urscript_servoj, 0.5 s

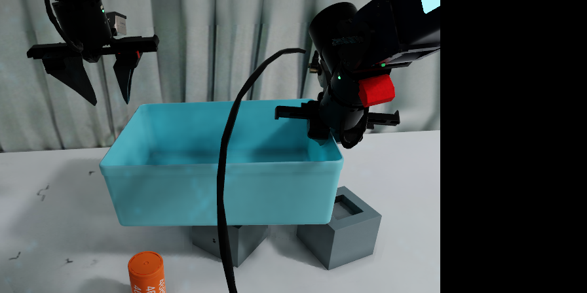R joints 14 107 73 -21 10 20, 463 -166 177, 59 -3 -81, 13 99 6, 3. L joints -10 129 135 -83 4 -2, 466 156 259, 21 -12 -97, 17 98 -9, 48. Camera -83 39 470, 88 -7 -48, -8 -100 0
servoj([0.2493, 1.8616, 1.2779, -0.3723, 0.1712, 0.3458]) # right
rq_move(248) # right
servoj([-0.1773, 2.2448, 2.3508, -1.4431, 0.0739, -0.0282]) # left
rq_move(129) # left

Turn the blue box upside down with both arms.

servoj([0.2862, 1.7234, 1.1628, -0.3355, 0.1949, 0.4318]) # right
rq_move(255) # right
rq_move(132) # left
